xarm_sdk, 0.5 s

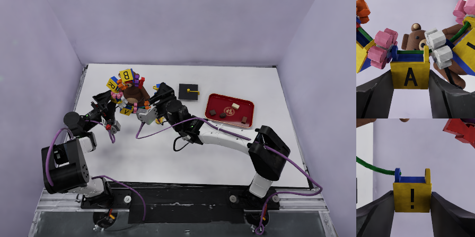R 369 70 267, 83 53 -15, 13 8 99, 43. L 369 280 222, 67 -74 7, -12 -20 -97, 43. Camera -172 12 949, 52 0 -86, -1 -100 0
right.set_servo_cartesian([369.2, 70.3, 266.7, 98.8, -0.3, 122.7])
right.set_gripper_position(416)
left.set_servo_cartesian([369.4, 279.6, 222.0, -85.9, -12.5, -138.8])
left.set_gripper_position(417)

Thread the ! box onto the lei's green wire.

right.set_servo_cartesian([368.1, 71.3, 259.2, 96.2, -5.0, 122.4])
right.set_gripper_position(386)
left.set_servo_cartesian([369.3, 279.5, 221.9, -86.0, -12.5, -138.9])
left.set_gripper_position(0)
